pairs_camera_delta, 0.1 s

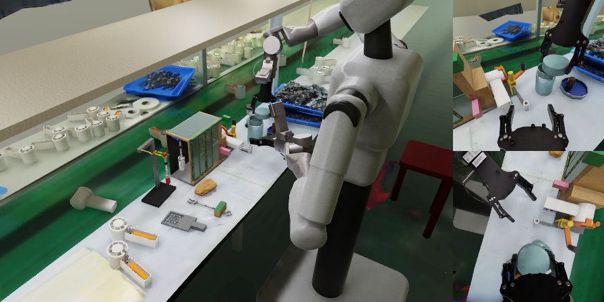R 145 -155 1450, -11 96 26, -95 -18 27, 63. L 130 -50 1379, -40 -17 90, 90 -25 36, 70. Camera 825, -1 -83 -56

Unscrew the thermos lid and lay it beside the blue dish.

R: position x=+39 y=+19 z=-18 rotation rx=-0.5 ry=+12.2 rz=+8.1 grip=-41 | L: position x=-22 y=+29 z=-58 rotation rx=-0.4 ry=-5.0 rz=-4.1 grip=+1
